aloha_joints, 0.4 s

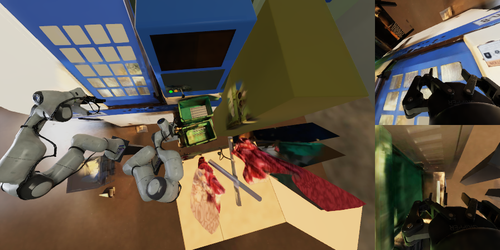R joints 58 -56 -89 -162 -85 99 11, 250 -377 45, -23 -35 -91, -50 84 -20, 88. L joints 3 -62 9 -161 5 127 4, 348 274 373, 46 0 -89, -2 100 -1, 88. Camera 173 -532 1161, 23 7 -97, 30 -95 0
[0.044, -1.087, 0.156, -2.817, 0.095, 2.217, 0.075, 1.00, 1.019, -0.971, -1.554, -2.832, -1.482, 1.724, 0.186, 1.00]

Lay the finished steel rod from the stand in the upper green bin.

[0.044, -1.087, 0.156, -2.817, 0.095, 2.217, 0.075, 1.00, 1.000, -0.977, -1.601, -2.843, -1.549, 1.760, 0.191, 0.51]
